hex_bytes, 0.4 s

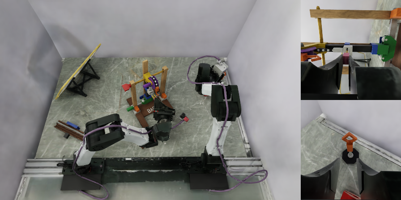R 417 868 676, 80 26 54, 56 1 -83, 35. L 46 782 462, 8 0 100, 0 100 0, 12. Camera 963, 1 86 51, 100 -1 0

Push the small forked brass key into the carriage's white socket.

7FE7FF7FB80080080095F8048007FB800800800FFF
